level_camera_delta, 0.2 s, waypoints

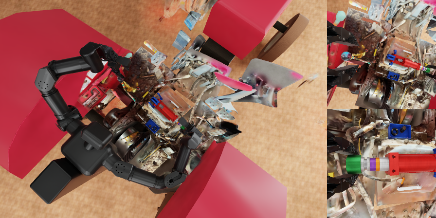R 170 1412 64, -17 97 17, 70 0 71, 48. L -256 1097 411, 21 97 -13, -42 -3 -91, 52. Camera 1586, 0 99 15, 100 0 0

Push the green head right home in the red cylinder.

R494499507501499500488 L500500500500500500501
